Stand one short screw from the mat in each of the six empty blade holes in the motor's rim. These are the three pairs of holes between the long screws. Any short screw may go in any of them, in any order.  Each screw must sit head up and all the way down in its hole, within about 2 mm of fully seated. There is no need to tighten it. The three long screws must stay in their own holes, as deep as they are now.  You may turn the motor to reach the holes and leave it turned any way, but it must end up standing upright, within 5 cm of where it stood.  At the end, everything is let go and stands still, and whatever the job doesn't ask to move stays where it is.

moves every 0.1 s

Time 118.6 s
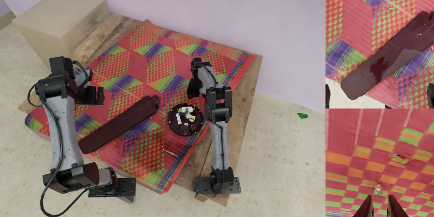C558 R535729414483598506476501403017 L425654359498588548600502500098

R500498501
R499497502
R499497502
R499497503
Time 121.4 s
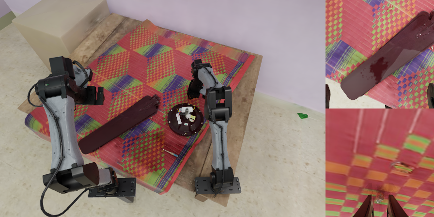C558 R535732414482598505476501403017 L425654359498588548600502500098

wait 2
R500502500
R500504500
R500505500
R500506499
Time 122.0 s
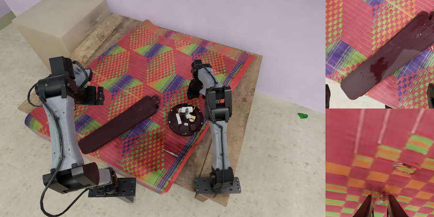C558 R535732414482598506476501403017 L425654359498588548600502500098

R500506499
R500506499
R500504498
R500503498
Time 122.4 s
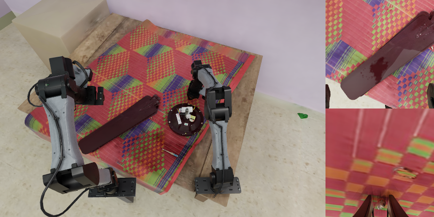C558 R535733414482598505476501403017 L425654359498588548600502500098

R500502498
R500502498
R500502498
R500502499
R500502498
R500502498
R500501499501500499495
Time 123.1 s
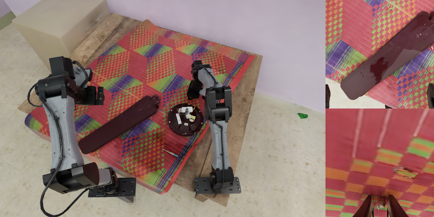C558 R535733414481598505475500403016 L425654359498588548600502500098

R499501499501499499495
R499501500500499499493
R500501501500499499494
R500500501501500499495
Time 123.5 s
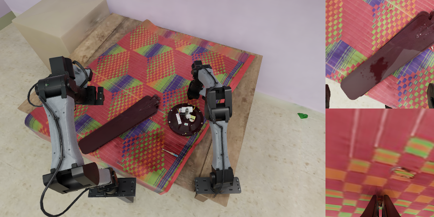C558 R534733414480598505475500403007 L425654359498588548600502500098

R500500501501499499495
R500501500500499499495
R500483504504499499495
R499466507509499499505
R496455503512494495500
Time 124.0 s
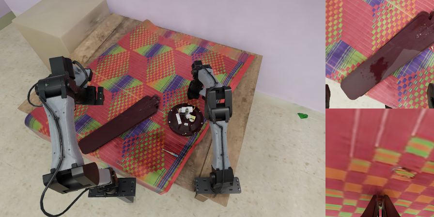C558 R535733414480598506476501403007 L425654359498588548600502500098

R493443498515489490500
R492440494517484486500
R488446492518481483500
R487456488516480482500
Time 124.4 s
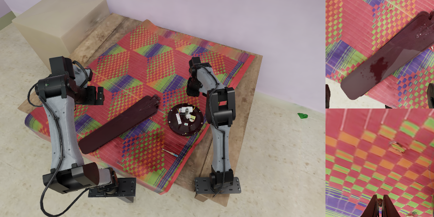C558 R532721412488598517490516402007 L425654359498588548600502500098

R490463486515481481500
R491463486515481480500
R491460487516481480500
R490458487517481481500
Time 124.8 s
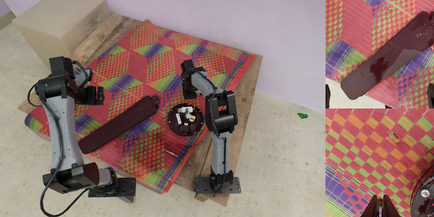C558 R528715407499596528512528405007 L425654359498588548600502500098

R490457486517482481500
R492458484517483480500
R494458483517484480500
R498458482517486478500
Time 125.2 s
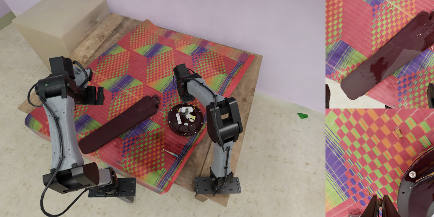C558 R524708401508591542533537413007 L425654359498588548600502500098

R502458481518487477500
R508459479517488476500
R512461477516490475500
R517463474515491474500
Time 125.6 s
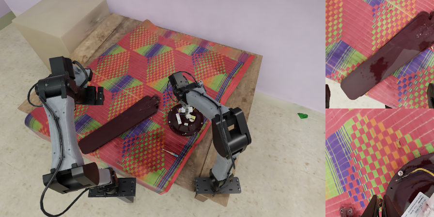C558 R526701394519581555552540424007 L425654359498588548600502500098

R519466472514491473500
R522472469511491472500
R524476468509491472500
R523484468506491472500
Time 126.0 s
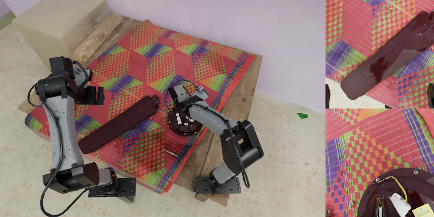C558 R532698383531571564568530434007 L425654359498588548600502500098

R522490468505491472500
R519498469503492472500
R518503470501492472500
R515508472501492472500
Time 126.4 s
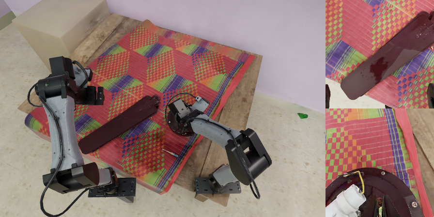C558 R537704372541563566580509441007 L425654359498588548600502500098

R512508476501493475500
R509501483502495480500
R506498488503496484500
R503499490504495486500
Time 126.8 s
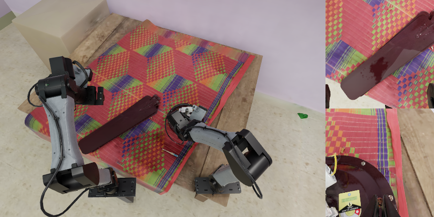C558 R540709366548557567584492447007 L425654359498588548600502500098

R502501489503495486500
R502500490502496487500
R501499493503497489500
R500495497504498493500
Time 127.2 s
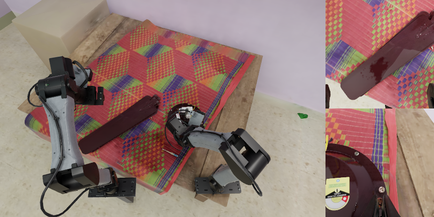C558 R541713363550553569585483451007 L425654359498588548600502500098

R500495497504498493500
R500495497504497493500
R499497496503497493500
R500497495502497492500
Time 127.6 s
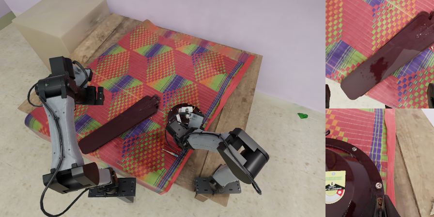C558 R541714361551551569586480453007 L425654359498588548600502500098

R499496496503497493500
R499494498503497494500
R499492500504498496500
R498491501504499497500
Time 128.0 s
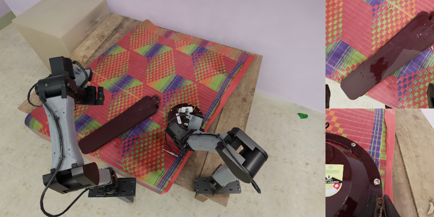C558 R542716360551550570586477454007 L425654359498588548600502500098

R498490501504499497500
R498490501504499497500
R498490501504499497500
R498490501504499497500
R498491501504499497500
R499492501503499498500
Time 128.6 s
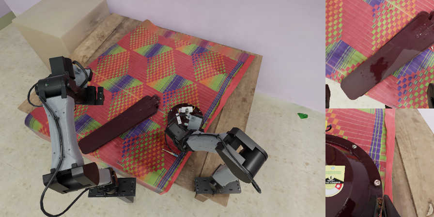C558 R541715360551548571586476454007 L425654359498588548600502500098

R499494501
R499495501
R499495501
R499495501
R499495501
R499495501
R499495501
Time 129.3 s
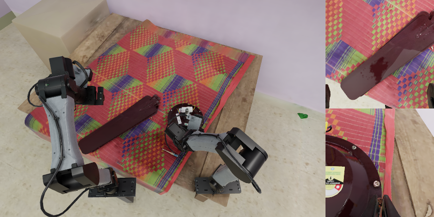C558 R541714360552547571585475455007 L425654359498588548600502500098

R499495501
R499496501
R499497500
hold
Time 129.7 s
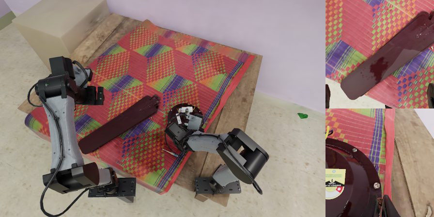C558 R541713360552546572586475455007 L425654359498588548600502500098

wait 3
R499502500
R499504500
R499505499
R499507499
R500508498
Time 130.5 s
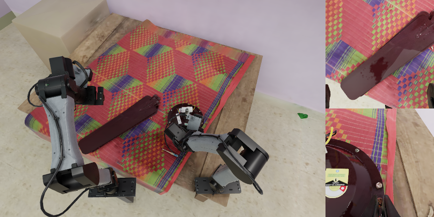C558 R540713360551546573586476455007 L425654359498588548600502500098

R501509499
R501509499
R501509499
R502508499
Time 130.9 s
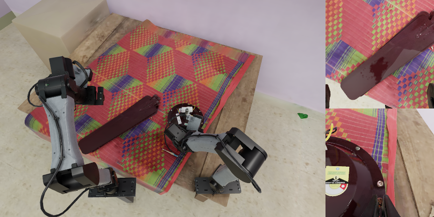C558 R540714361551546573586476455007 L425654359498588548600502500098

R502507499
R501506499
R501506499
R501506499
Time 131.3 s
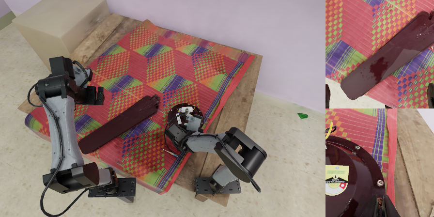C558 R540715360551546573586476455007 L425654359498588548600502500098

R501505499
R501505499
R501505499
R501505499
R501505499
R501505499
R501504499
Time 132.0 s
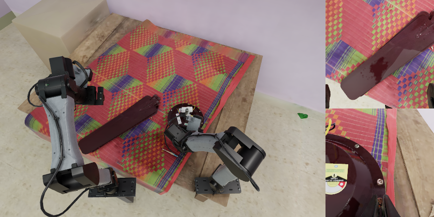C558 R541716360551546572586476455007 L425654359498588548600502500098

R501502499
hold
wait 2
R500502500
R501502500
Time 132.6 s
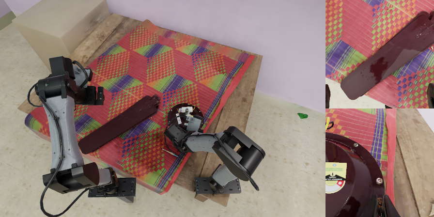C558 R541716360551546572586476455007 L425654359498588548600502500098

R501503500
R500503500
R500502500
hold
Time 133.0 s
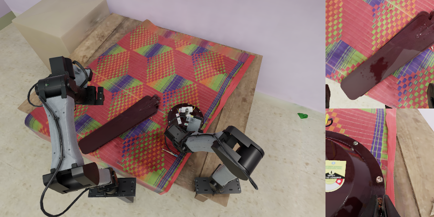C558 R541717360551546572586476455007 L425654359498588548600502500098

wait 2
R500501500
R500503501
R500503501
R500504500
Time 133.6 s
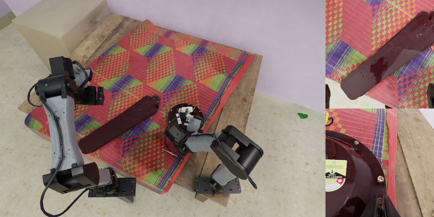C558 R541718360551546572586476455007 L425654359498588548600502500098

R500504500
R500504500
R500503500
R500503500
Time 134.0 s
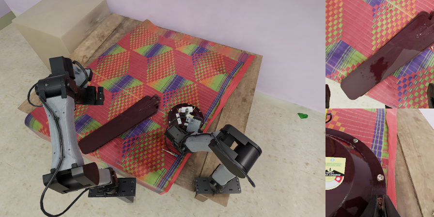C558 R541718360552546572586476454007 L425654359498588548600502500098

R500502500
hold
hold
hold
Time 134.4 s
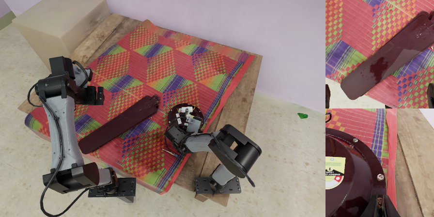C558 R541719360552546572586476454007 L425654359498588548600502500098

R499501500500500500514
R500501500500500500510
hold
R498501501
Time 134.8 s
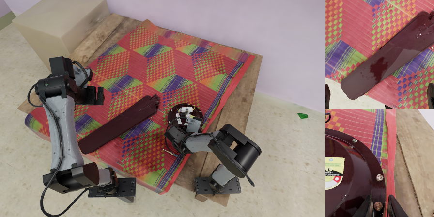C558 R541719360552545573585476454017 L425654359498588548600502500098

hold
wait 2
R494488501502498505500
R489475501505496509500
R477466498500491509500
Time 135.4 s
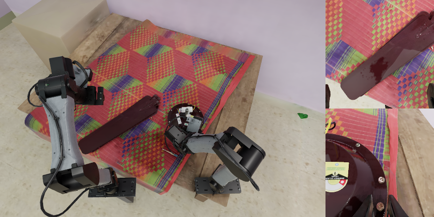C558 R540715360549546574587479456017 L425654359498588548600502500098

R468464495493486505500
R458469501487484504500
R452472507484483504500
R451481514482485504500
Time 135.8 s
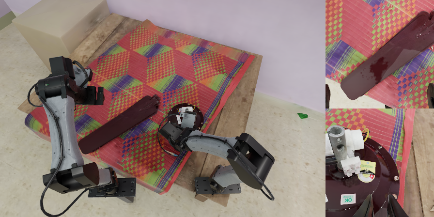C558 R529707359538556574592475471017 L425654359498588548600502500098

R451489518480486503500
R461495515483488503500
R463498517483489503500
R463498520481489502500
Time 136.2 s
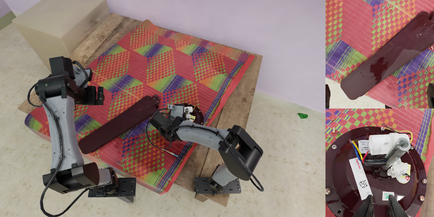C558 R516706363530569566595471487017 L425654359498588548600502500098

R467498520484491502500
R467499519482490502500
R465499519480488502500
R460499522478487502500
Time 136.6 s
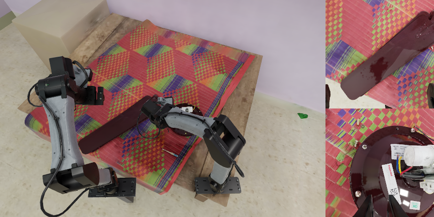C558 R505708368526581553595468502017 L425654359498588548600502500098

R460500520477486503500
R461500519478486504500
R463501518478487505500
R464504518479487505500
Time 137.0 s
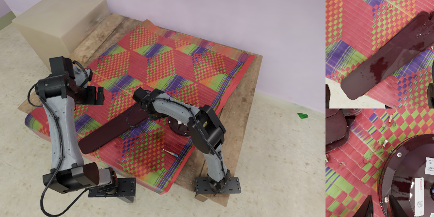C558 R493709373522591535593470521017 L425654359498588548600502500098

R465507517479486507500
R467514515479485508500
R469519512479483510500
R475524508482483511500
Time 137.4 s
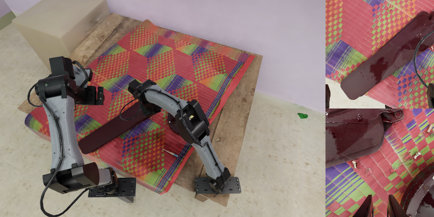C558 R484716377515597518590479538017 L425654359498588548600502500098

R480523504485485511500
R485519502488487510500
R485513505491489510500
R488506505494492508500
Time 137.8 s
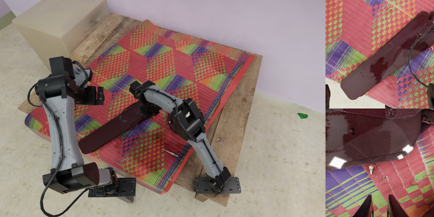C558 R480724376508599506586490551017 L425654359498588548600502500098

R491505506496494507500
R492504507497495507500
R494505507497496507500
R496506505497497506500
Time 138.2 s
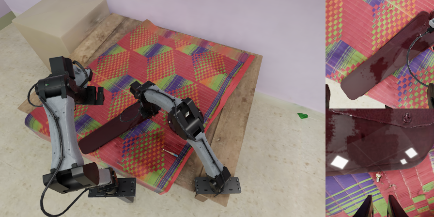C558 R478726377505600505584494555017 L425654359498588548600502500098

R496506504496497505500
R498508502496497504500
R498509502496497504500
R499505503497498504500
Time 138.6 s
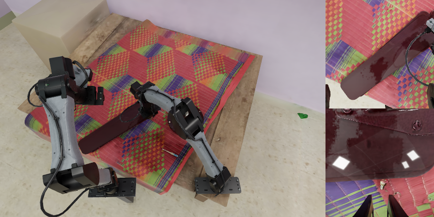C558 R477728377502600503582496557017 L425654359498588548600502500098

R501503502497499503500
R501503502497499503500
R501503502497500503500
R502503502497500502500
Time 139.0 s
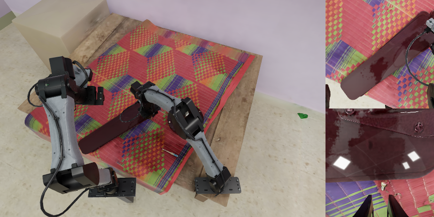C558 R477728377502600503582497557017 L425654359498588548600502500098

R502503502497500502500
R502502502497500502500
R501501502497500503500
R501500502498500503500
R501500502498500503500
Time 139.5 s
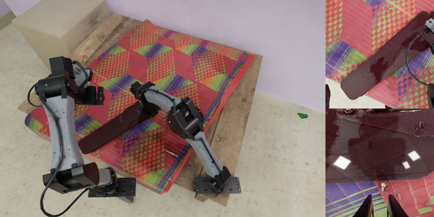C558 R477729377502600503582497557017 L425654359498588548600502500098

R502500502498500502500
R502500501497500502500
R502500502497500502500
R502500502498500502500
R502500502498500502500
R502500502498500502500
R502500502497500502500
R502500502497500502500
R502500502498500502500
R502499502498500502500
R502499502498500502500
R502499502498500502500
R502499502498500502500
R502499502498500502500
R502499502498500502500
R501499501498500502500
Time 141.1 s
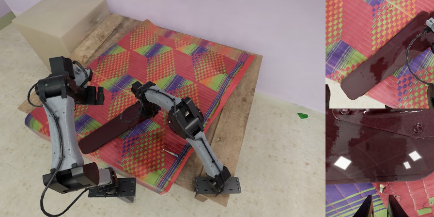C558 R477729377501600502582498557017 L425654359498588548600502500098

hold
hold
hold
hold
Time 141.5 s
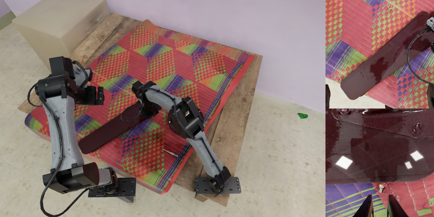C558 R477729377500600501582499557017 L425654359498588548600502500098

hold
hold
R499499502
R500502502
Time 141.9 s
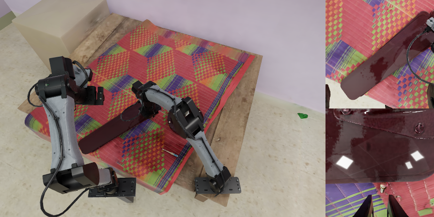C558 R477729377500600501582500557017 L425654359498588548600502500098

R501504502
R502507500
R502509500
R502511499
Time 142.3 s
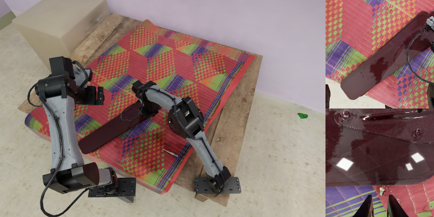C558 R477729378499600502582500557017 L425654359498588548600502500098

R504513497
R505514496
R505515496
R504512496
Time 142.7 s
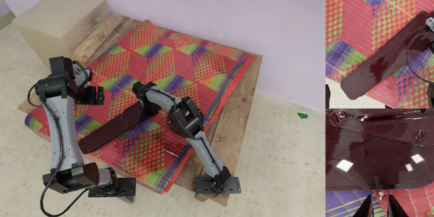C558 R477731378499600502582500557017 L425654359498588548600502500098

R504510496
R504509496
R504508496
R504508497
